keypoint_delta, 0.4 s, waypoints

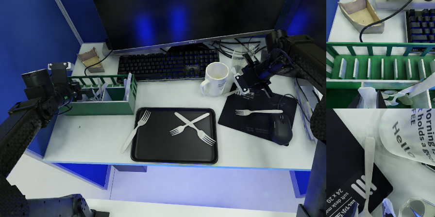R 244 659 466, -37 91 19, -44 -35 83, 23. L -353 572 427, 4 64 77, 100 -2 -3, 13. Camera 723, -8 87 49, 100 9 0

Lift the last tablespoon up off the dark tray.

R500498501496500499496499499 L498502501494498502508498502
